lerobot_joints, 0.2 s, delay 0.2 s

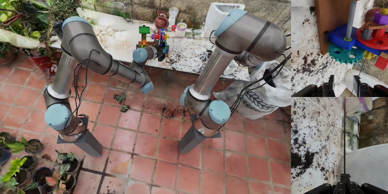R joints 49 -75 124 -176 -61 60, 616 -598 120, 72 2 -69, 69 -3 72, 3. L joints 23 -54 107 -203 -71 53, 499 -193 126, 62 -63 -47, 61 2 79, 40. Camera -341 3 944, 49 -4 -87, -4 -100 2
{"right_j1.pos": 48.8, "right_j2.pos": -74.9, "right_j3.pos": 124.0, "right_j4.pos": -176.1, "right_j5.pos": -60.6, "right_j6.pos": 59.9, "right_grip.pos": 3, "left_j1.pos": 23.1, "left_j2.pos": -54.4, "left_j3.pos": 107.3, "left_j4.pos": -203.2, "left_j5.pos": -71.0, "left_j6.pos": 52.8, "left_grip.pos": 45}

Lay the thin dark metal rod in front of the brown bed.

{"right_j1.pos": 51.1, "right_j2.pos": -75.7, "right_j3.pos": 125.2, "right_j4.pos": -177.5, "right_j5.pos": -62.0, "right_j6.pos": 62.0, "right_grip.pos": 0, "left_j1.pos": 23.1, "left_j2.pos": -54.4, "left_j3.pos": 107.3, "left_j4.pos": -203.2, "left_j5.pos": -71.0, "left_j6.pos": 52.8, "left_grip.pos": 45}
